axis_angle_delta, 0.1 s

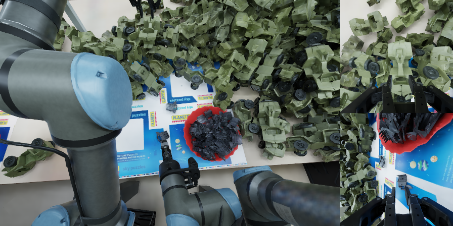R 268 27 63, 72 20 -66, -63 -19 -75, 25. L 776 139 252, -1 1 -100, -7 -100 -1, 42. Camera 188 2 683, 34 2 -94, 7 -100 0

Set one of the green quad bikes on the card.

right position: 1.7 0.6 -0.3; rotation: 0.22 0.56 -0.80 30.6; gripper: 6.6
left position: -2.1 3.5 0.4; rotation: -0.29 0.20 -0.94 23.8; gripper: 4.2
